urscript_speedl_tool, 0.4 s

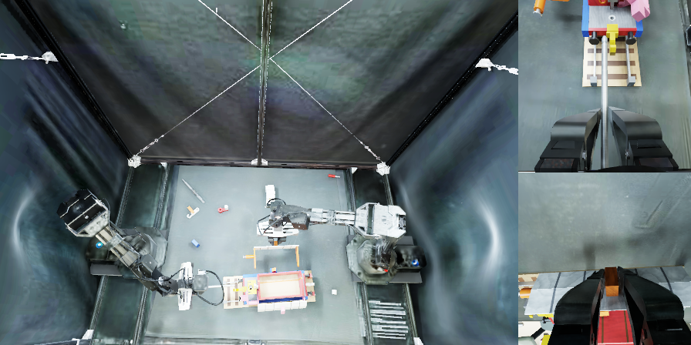R 91 1130 264, -1 98 -20, 100 2 2, 11. L -173 1140 102, 57 82 2, 6 -2 -100, 7. Camera 1235, 2 89 45, 100 -2 0

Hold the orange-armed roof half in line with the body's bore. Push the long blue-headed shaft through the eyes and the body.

speedl(in_tool([-0.001, -0.001, 0.000, 0.00, 0.01, 0.01]), a=5) # right
rq_move(255) # right
speedl(in_tool([0.024, 0.000, 0.026, 0.00, 0.00, 0.00]), a=5) # left
rq_move(255) # left
